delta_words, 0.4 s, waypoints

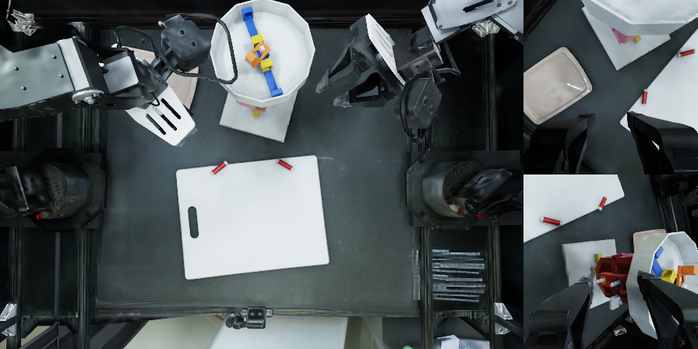R 118 438 144, -67 69 -28, -74 -60 31, 41. L -148 465 123, 10 99 12, 70 2 -72, 35. Camera 701, 1 100 3, 100 -1 0

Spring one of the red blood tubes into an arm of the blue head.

R left 6 down 18 near 17 tipaway 7 ccw 7 tipright 2 close 1 L left 32 down 33 near 18 tipnear 2 cw 2 tipleft 2 open 1
